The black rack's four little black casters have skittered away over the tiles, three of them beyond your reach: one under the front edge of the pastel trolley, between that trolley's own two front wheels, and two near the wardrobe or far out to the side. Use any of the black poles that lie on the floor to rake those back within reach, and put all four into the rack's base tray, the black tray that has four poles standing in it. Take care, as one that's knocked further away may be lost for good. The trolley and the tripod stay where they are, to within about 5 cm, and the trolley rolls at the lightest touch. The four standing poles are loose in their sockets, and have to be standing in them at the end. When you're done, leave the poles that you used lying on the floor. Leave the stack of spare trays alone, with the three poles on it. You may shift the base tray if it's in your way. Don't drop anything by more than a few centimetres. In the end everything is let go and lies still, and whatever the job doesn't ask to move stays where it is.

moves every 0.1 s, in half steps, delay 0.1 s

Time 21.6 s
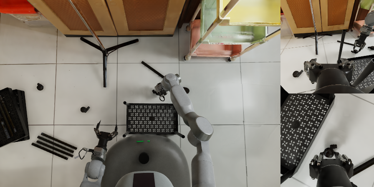C584 R521873289481598490455500589040e562750225 L443818241512557581599503483097e417742096

R498500501500500500462
R498500501500500500462
R500500500500500500462
R493460492500502500490
R484422484500506500490
R472398468502514503490
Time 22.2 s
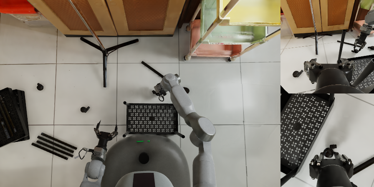C584 R520868288482598490456502590039e566750224 L443818241512557581599503483097e417742096

R466396451500520504490
R463400431500522504490
R463404427503526505490
R479428407501514506490
R498448396
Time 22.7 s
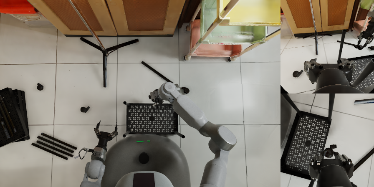C584 R512845273479598494475500597039e588750214 L443818241512557581599503483097e417742096

R524478392499490503490
R537500394498480504490
R548522401499476503490
R548532406499474503490
R533550427498480501490
